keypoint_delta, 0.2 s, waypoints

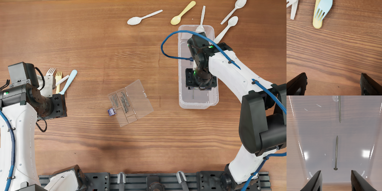R 188 841 299, 0 100 -2, 100 0 -3, 32. L -288 755 190, -3 99 15, 99 0 17, 60. Camera 901, -1 95 30, 100 1 0

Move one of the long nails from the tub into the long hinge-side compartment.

R502512496495499501504500501 L500500500504500501495500499
